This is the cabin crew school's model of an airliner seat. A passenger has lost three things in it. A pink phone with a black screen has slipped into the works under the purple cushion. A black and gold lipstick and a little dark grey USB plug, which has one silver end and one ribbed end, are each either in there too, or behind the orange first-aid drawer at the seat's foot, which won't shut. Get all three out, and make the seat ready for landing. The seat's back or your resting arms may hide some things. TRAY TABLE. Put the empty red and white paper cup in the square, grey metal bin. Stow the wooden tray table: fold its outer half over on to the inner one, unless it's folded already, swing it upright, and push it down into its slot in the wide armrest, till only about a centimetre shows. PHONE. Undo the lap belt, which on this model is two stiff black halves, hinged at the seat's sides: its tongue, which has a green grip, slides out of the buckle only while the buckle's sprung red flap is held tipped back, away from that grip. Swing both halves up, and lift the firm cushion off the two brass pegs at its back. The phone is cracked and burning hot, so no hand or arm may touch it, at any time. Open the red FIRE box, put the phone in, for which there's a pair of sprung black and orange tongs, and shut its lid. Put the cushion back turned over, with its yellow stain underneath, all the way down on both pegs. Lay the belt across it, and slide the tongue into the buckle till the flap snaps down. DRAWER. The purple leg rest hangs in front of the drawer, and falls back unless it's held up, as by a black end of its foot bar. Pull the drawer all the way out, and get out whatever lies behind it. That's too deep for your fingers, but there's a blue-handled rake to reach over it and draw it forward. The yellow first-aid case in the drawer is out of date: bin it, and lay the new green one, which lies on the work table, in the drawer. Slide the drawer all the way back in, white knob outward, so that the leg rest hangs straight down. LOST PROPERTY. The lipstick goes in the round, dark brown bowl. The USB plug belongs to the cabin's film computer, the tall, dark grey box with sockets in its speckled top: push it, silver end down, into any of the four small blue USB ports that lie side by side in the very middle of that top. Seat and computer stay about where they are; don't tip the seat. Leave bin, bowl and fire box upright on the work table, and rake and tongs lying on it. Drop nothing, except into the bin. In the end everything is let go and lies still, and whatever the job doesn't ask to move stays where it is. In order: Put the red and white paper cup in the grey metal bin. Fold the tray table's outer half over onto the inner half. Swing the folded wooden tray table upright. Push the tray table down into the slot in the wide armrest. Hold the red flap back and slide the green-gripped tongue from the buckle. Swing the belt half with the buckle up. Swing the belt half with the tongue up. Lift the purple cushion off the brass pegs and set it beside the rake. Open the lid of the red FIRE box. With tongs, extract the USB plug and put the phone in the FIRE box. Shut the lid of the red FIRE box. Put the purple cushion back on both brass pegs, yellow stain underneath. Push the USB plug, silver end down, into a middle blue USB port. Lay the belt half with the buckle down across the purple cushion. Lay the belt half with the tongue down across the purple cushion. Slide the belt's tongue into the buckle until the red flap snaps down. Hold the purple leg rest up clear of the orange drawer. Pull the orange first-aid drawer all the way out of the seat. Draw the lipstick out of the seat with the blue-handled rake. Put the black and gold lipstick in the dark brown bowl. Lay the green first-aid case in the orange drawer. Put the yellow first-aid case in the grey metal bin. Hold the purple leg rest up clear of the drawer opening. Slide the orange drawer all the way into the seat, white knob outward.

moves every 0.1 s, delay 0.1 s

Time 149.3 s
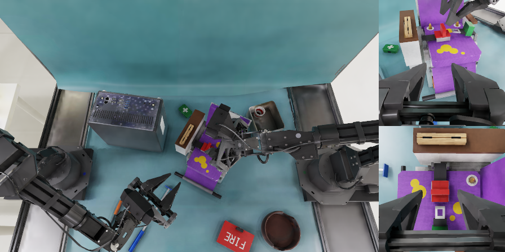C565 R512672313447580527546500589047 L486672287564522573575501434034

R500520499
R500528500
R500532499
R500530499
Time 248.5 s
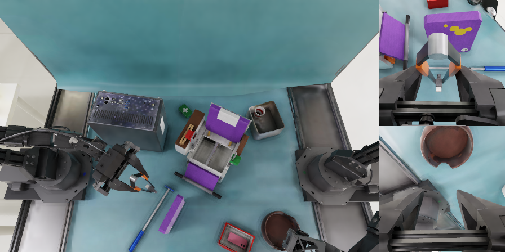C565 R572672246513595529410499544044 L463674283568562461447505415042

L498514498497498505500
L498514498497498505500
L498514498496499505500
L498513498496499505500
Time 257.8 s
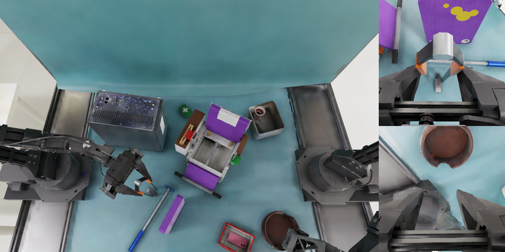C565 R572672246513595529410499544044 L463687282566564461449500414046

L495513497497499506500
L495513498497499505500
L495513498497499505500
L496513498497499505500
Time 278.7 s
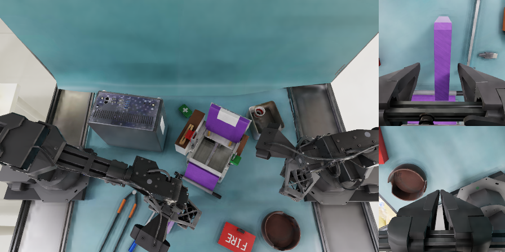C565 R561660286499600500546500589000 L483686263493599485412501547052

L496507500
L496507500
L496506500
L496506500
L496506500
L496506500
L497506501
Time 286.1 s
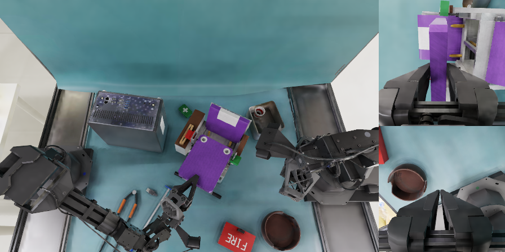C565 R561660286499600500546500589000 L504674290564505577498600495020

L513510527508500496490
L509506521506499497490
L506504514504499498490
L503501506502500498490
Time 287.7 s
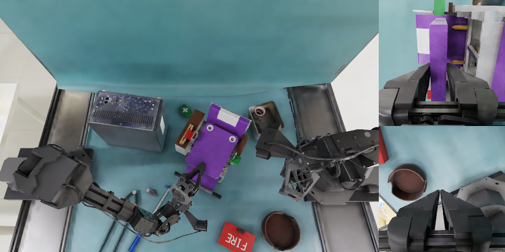C565 R561660286499600500546500589000 L508678298564496577502600503020

hold
L500502501499500501490
L501504502498499501490
L501505502498499502490
L501505502498499502490
L502503501
hold
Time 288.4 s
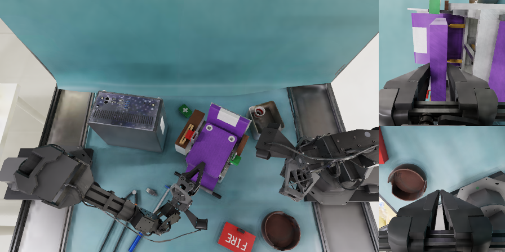C565 R561660286499600500546500589000 L508679299563499578501600501020

hold
L502499499
hold
hold
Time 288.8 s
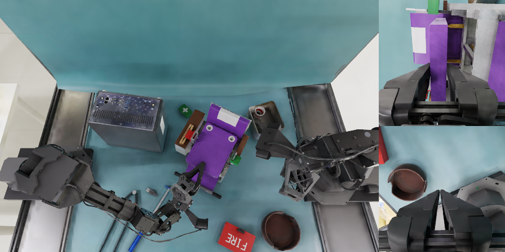C565 R561660286499600500546500589000 L508679299563499578500600501020

hold
L501501500
L501503500
L500506500
L500507500
L500506500
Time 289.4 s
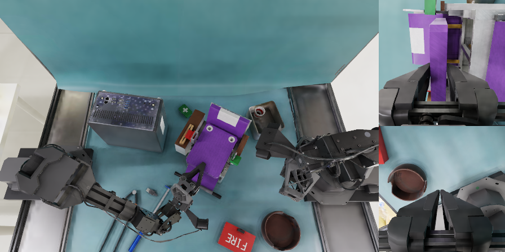C565 R561660286499600500546500589000 L508681299563499578499600501020

L500507500
L500507500
L500507500
L500509500
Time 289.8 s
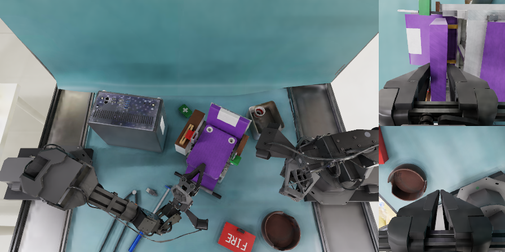C565 R561660286499600500546500589000 L508683299563499577500600502020

L500509500
L500507501
L500508500
L500508500
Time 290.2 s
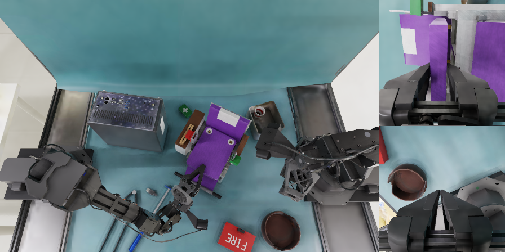C565 R561660286499600500546500589000 L508686299563499577499600502020

L500507500
L500506501
L500506500
L500506500
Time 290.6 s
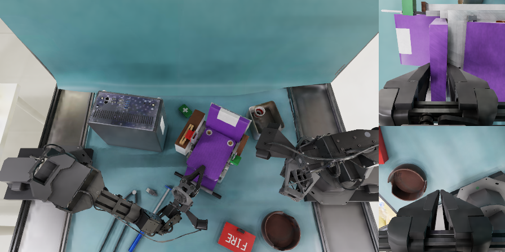C565 R561660286499600500546500589000 L508689299563499578500600501020

L499508501
L500511500
L499512501
L500500500500500500490
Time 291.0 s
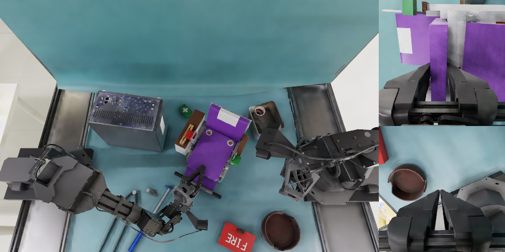C565 R561660286499600500546500589000 L509689299563497578501600503020

hold
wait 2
R491500505501501500500 L500501500500500500516
R482499508502501499500 L500501500500500500516
R460497518503503500500 L500501500500500500514
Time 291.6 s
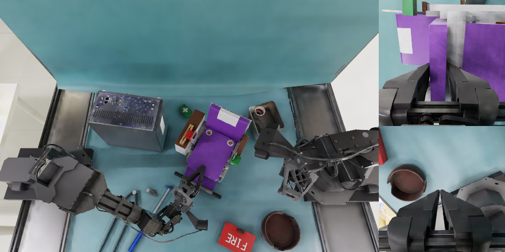C565 R559661287500600501547498588000 L509689299563497578501600503033

R443495525503503501500
R433495530503503502500
R430494532503502504500
R429494534503501505500
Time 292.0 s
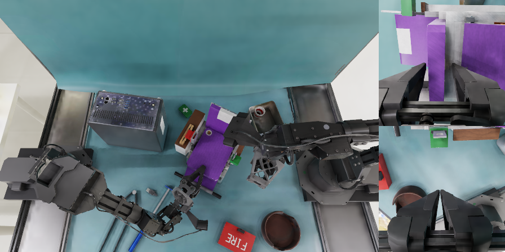C565 R539661297501600505550495587000 L509689299563497578501600503035

R429494534502500507500
R430495536502500508500 L498499497
R430495537502499510500 L495500494499500500500
R433495537502498511500 L487501484498501501500
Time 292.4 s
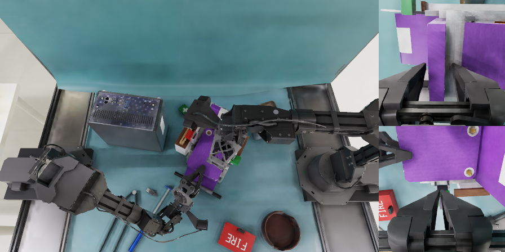C565 R514662309495600507549496587000 L508689299562497578501600503035

R436495536503498511500 L480500475497501501500
R446494531503498511500 L472499464
R455493526502498510500 L467497459498500501500
R469490518502498508500 L465502467495494508500
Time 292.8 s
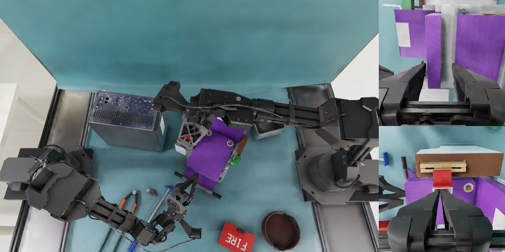C565 R495664321486599509547498588000 L500691290562500579499600500035

R479489513502499507500 L464505477491489515500
R489488506501499505500 L466509490485484523500
R494487502501500504500 L468512499480480528500
R497486501500500504500 L468514500475481530500
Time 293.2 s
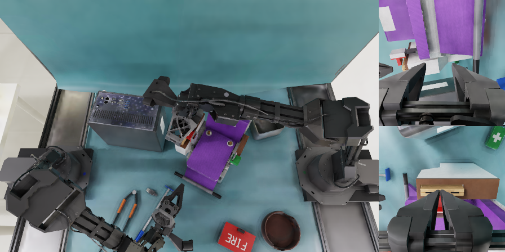C565 R490665323483598510547499588000 L488696285543526587473595485035

R498486501501500504500 L468515501471482530500
R499486501501500504500 L470515501468484529500
R499486501500500504500 L471515499466485527500
R499487500500500503500 L472514497463486524500
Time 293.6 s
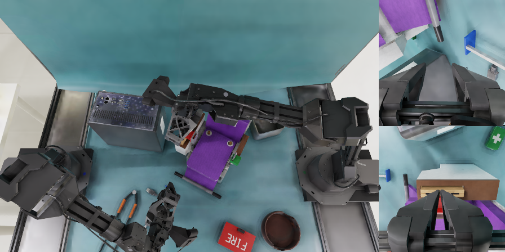C565 R490665324483598510547499588000 L476703286507564576447567448035

R499487501501500503500 L473513494461487522500
R499486501501500504500 L476512493460487518500
R499486501500500504500 L476511493460486516500
R499486501500500504500 L480508494469488511500
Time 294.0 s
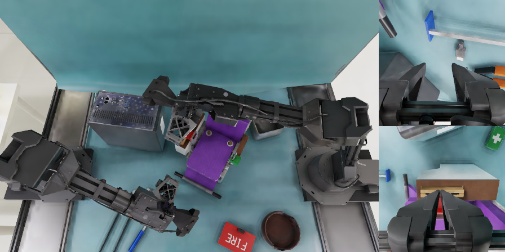C565 R490665324483598510547499588000 L467708285475589538446520418035

R499486500501500503500 L485505495477490507500
R499486500501500503500 L491502495487495503500
R499487500500500503500 L495500495494499501500
R499486500500500504500 L497499496
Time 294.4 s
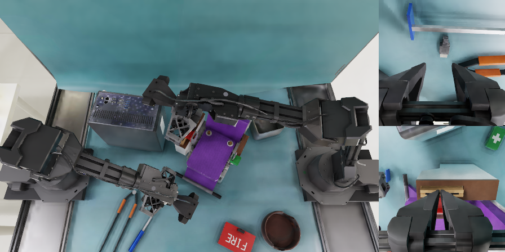C565 R490665324483598510547499588000 L463710285466592518454501411035

R499487500500500504500 L498499497
R499487500501500504500 L498499497
R499486500501500504500 L498499497
R500487500500499503500 L498499497
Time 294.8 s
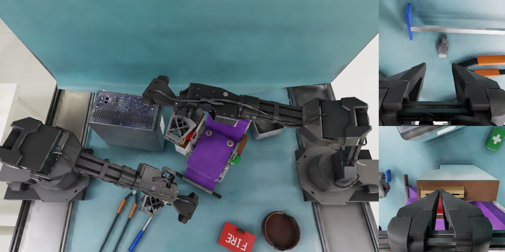C565 R490665324483598510547499588000 L463710285466592518454500411035

R500487500500499503500 L498499497
R501487500 L498499498
R500487500501500503500 L499499499
R500487500501500503500
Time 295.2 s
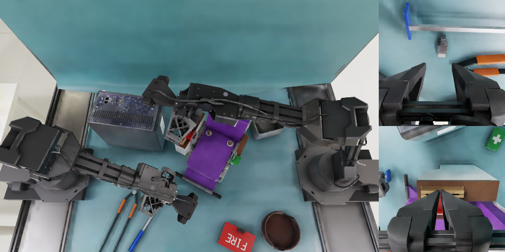C565 R490665324483598510546499589000 L463710284467593517453500412035

R500487500500500503500
R500487500500500503500
R500487500500500503500
R500487500501500503500
R500487500501500503500
R500487500501500503500
R500487500500500503500
R500487499500500503500
R499487500500500504500
R499487500501500504500
R499486500501500504500
R500487500500500503500
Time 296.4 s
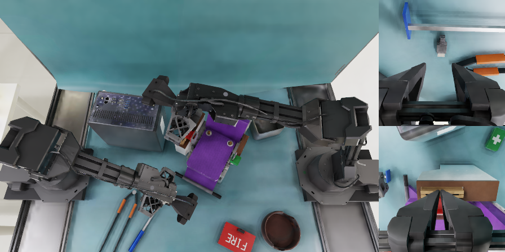C565 R490665324483598510546499589000 L463710284467593517453500412035

R500487500500500503500
R501487500
R500487500501500503500
R500487500500500503500
R500487500500500503500 L500508499500502499500
R500487500501500503500 L498517498500504500500
R500487500501500503500 L498523497500504500500
R500487500500500503500 L498527498500503501500
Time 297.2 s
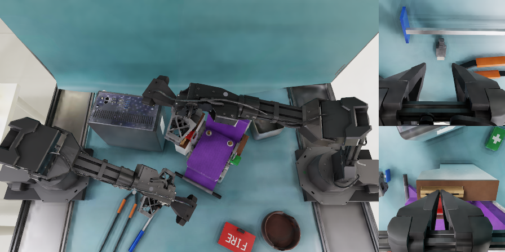C565 R490665324483598510546499589000 L463713283469593518450500413035

R500487499500500503500 L497523500
R499487500500500504500 L498518501
R499487500501500504500 L498512501
R499486500501500504500 L497509501
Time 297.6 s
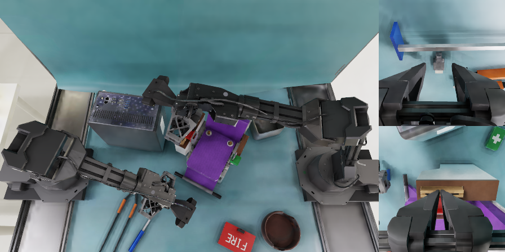C565 R490665324483598510546499589000 L463718283469593518449500414035

R500487500500500503500 L497506501
R500487500500500503500 L498505501
R501487500 L498505501
R500487500501500503500 L498505501
R500487500500500503500 L498505501
R500487500500500503500 L497506501
R500487500501500503500 L498505501
R500487500501500503500 L498505501
R500487500500500503500 L498505501
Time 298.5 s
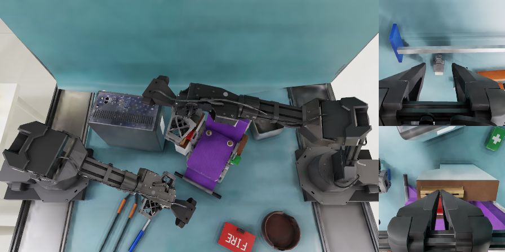C565 R490665324483598510546499589000 L463718283469593518449500414035

R500487499500500503500 L499503501
R500487500500500503500 L499503501
R499487500501500504500 L499503501
R499487500501500504500 L499503501
R499486500500500504500 L499503501
R500487499500500503500 L499503501
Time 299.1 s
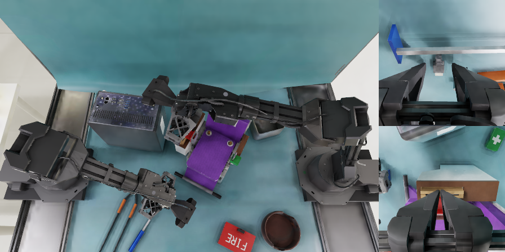C565 R490665324483598510546499589000 L463719283468593518449499414035

R500487500501500503500 L499502500
R501487500 L499502500
R500487500500500503500 L499502500
R500487499500500503500 L499502500
R500487500500500503500 L499502500
R500487500500500503500 L499502500
R500487500501500503500
R500487500501500503500
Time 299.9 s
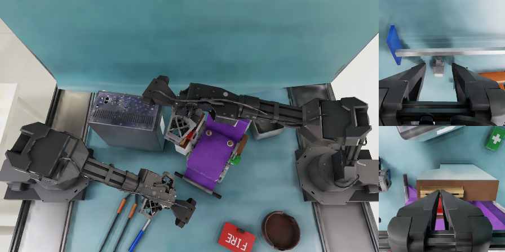C565 R490665324483598510546499589000 L462719283468593518449499414035

R500487500500500503500 L500500500500500500464
R500487499500500503500 L500500500500501500464
R499487500500500504500 L500500500500500500478
R499487500500500504500 L499501500500500500486
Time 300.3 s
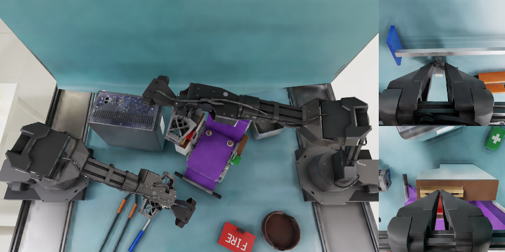C565 R490665324483598510546499589000 L462719283468593519449499414015

R499486500501500504500 L500500500500500500486
R500487500501500503500 L500500500500500500486
R500487500500500503500
R501487500
R500487500501500503500
R500487500501500503500
R500487500500500503500
R500487499500500503500
R500487500500500503500
R500487500500500503500
R499487500501500504500
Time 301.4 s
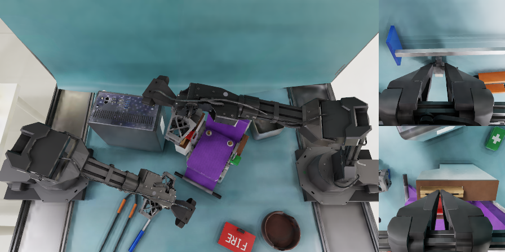C565 R490665324483598510546499589000 L462719283468593519449499414015

R499486500501500504500
R499486500500500504500
R500487500500500503500
R500487500501500503500
R500487500500500503500
R500487500500500503500
R500487500501500503500
R500487500501500503500
R500487500500500503500
R500487499500500503500
R500487500500500503500
R500487500501500503500
R499490500
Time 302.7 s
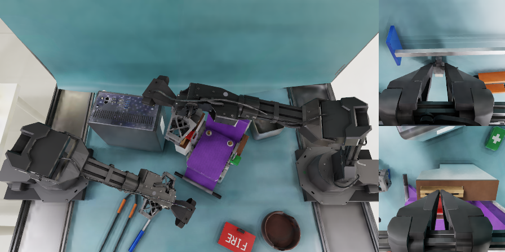C565 R490665324483598510546499589000 L462719283468593519448499414015

R499494499500500502500
R499493499
R500492499
R500490499
R500491499
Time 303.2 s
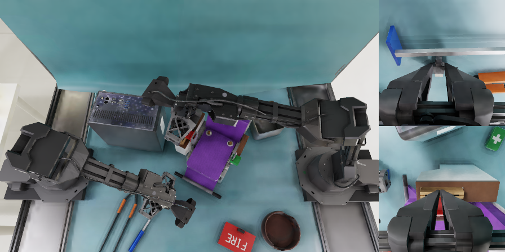C565 R490665324484598510546499589000 L462719283468593519448499414015

R500490499
R500490499
R500490499
R500490499
R500491499
R500490499
R500490499
R500490499
R500491499
R500490499
R500490499
R500490499
R500490499
R500490499
R500490499
R500491500
R500493499
R500494500
R500494500
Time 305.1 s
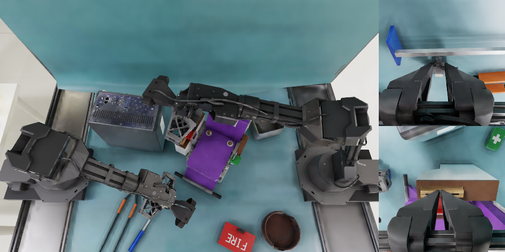C565 R490665324483598510546499589000 L462719283468593519448499414015

R500494500
R500494500
R500494500
R500495500
R500497500
hold
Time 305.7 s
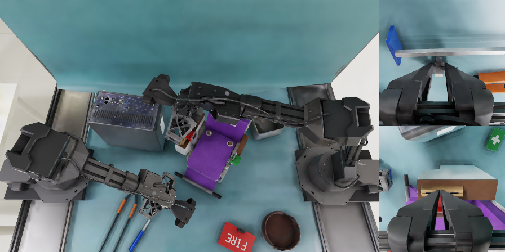C565 R490663324482598510547499589000 L462719283468593519448499414015

hold
hold
R499505500
R499509501
R500517501
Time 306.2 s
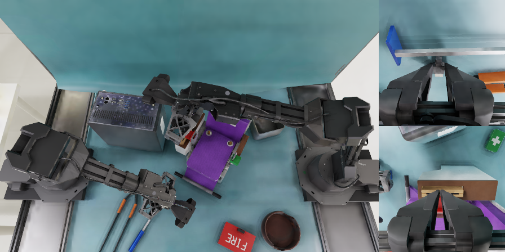C565 R489663324480597511546500589000 L462719283468593519448499414015

R503525502
R512523498499500497500
R519515494498501495500
R524509490497501493500
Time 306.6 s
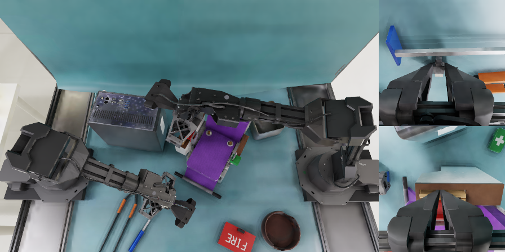C565 R491669323482598510547500588000 L462719283468593519448499414015

R526509488496500491500
R526510487496499491500
R525511487496499492500
R524514487496499492500
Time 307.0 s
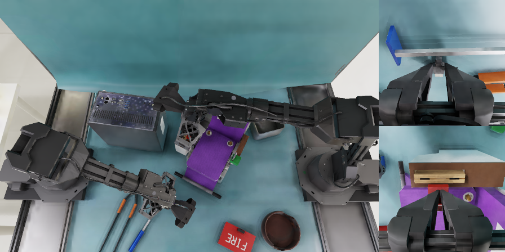C565 R499670320489599506547500588000 L462719283468593519448499414015

R522516486497499492500
R521521487497499492500
R519525488497500492500
R515528491498500494500
